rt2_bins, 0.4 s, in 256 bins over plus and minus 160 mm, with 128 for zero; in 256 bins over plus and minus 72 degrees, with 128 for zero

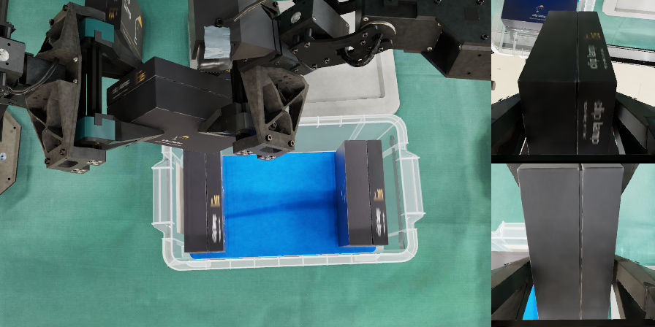R 7 58 287, -13 70 -70, 99 10 -9, 52. L 1 114 286, 0 -71 -70, 99 9 -10, 52. Camera -153 9 790, 18 1 -98, 1 -100 -1

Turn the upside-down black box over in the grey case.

0 128 128 128 128 128 128 0 128 127 129 128 128 128 214
